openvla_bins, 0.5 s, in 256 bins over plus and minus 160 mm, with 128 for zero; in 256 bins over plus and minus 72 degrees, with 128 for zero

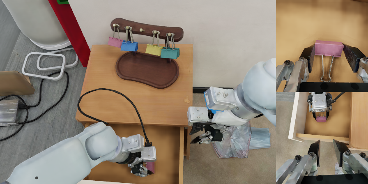R 152 128 775, -35 48 81, -3 -86 50, 25. L 44 255 961, 50 42 76, 6 86 -51, 50. Camera 1285, -13 -49 -86

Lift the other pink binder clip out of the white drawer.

128 128 128 128 128 128 66 128 129 129 128 128 128 161
